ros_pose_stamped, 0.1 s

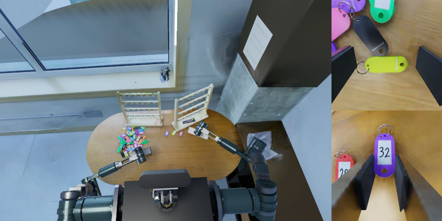R 552 -271 26, 42 -21 -88, -45 -89 1, 20. L 385 173 25, 16 4 -99, 24 -97 0, 62. Camera -95 -11 1415, 53 -1 -85, -5 -100 -2
right_pose: {position: {x: 0.5522, y: -0.2711, z: 0.0264}, orientation: {x: 0.945, y: -0.223, z: 0.234, w: 0.059}}
right_gripper: {position: 0.0196}
left_pose: {position: {x: 0.3855, y: 0.1729, z: 0.0245}, orientation: {x: -0.989, y: -0.119, z: -0.084, w: 0.009}}
left_gripper: {position: 0.0622}

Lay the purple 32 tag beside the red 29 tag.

right_pose: {position: {x: 0.5511, y: -0.2709, z: 0.0247}, orientation: {x: 0.945, y: -0.222, z: 0.233, w: 0.062}}
right_gripper: {position: 0.0141}
left_pose: {position: {x: 0.3825, y: 0.1709, z: 0.0217}, orientation: {x: -0.990, y: -0.117, z: -0.082, w: 0.006}}
left_gripper: {position: 0.0624}
